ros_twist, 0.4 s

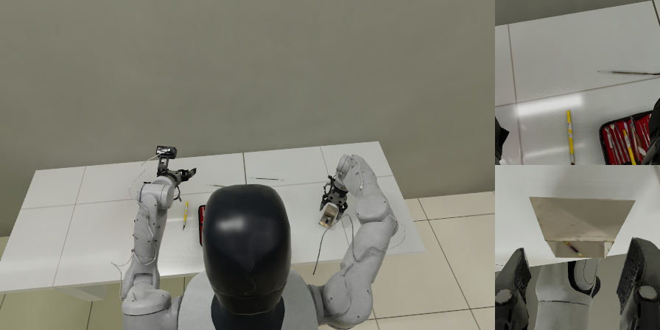R 405 -389 48, -39 28 -87, -57 -82 -1, 74. L 556 231 280, 81 -14 -57, -18 -98 -1, 120. Camera -101 -14 1234, 56 -2 -83, -9 -100 -3

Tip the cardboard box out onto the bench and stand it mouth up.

right_twist: {linear: {x: -0.013, y: 0.011, z: -0.028}, angular: {x: 0.07, y: 0.08, z: -0.01}}
right_gripper: {position: 0.074}
left_twist: {linear: {x: 0.000, y: 0.000, z: 0.000}, angular: {x: 0.00, y: 0.00, z: 0.00}}
left_gripper: {position: 0.120}
